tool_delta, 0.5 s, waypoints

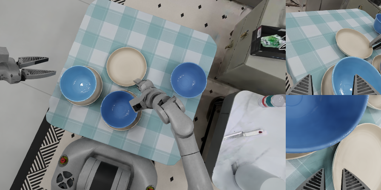R -16 938 137, -34 85 40, -44 -51 74, 29. L -387 801 191, 70 67 25, 56 -30 -77, 70. Camera 976, 1 100 9, 100 -1 0

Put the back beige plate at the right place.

R502501510500500500471 L500500500500500500501
